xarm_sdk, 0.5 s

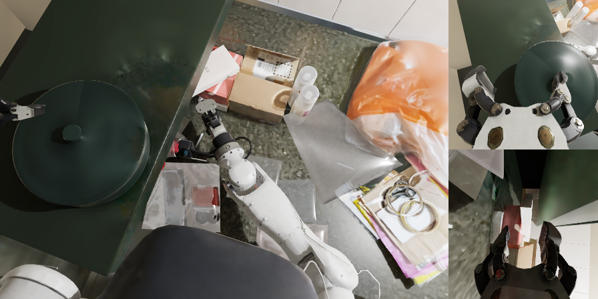R 541 160 108, 72 68 -14, 10 9 99, 63. L 352 457 417, 75 -30 -58, -35 -94 3, 120. Camera 184 -8 987, 27 8 -96, 29 -96 0
right.set_servo_cartesian([540.6, 160.4, 108.5, 97.9, -0.4, 133.6])
right.set_gripper_position(445)
left.set_servo_cartesian([352.5, 457.5, 417.0, 176.8, -54.2, -18.0])
left.set_gripper_position(850)

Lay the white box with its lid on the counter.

right.set_servo_cartesian([566.1, 187.9, 106.7, 98.0, 0.1, 134.1])
right.set_gripper_position(365)
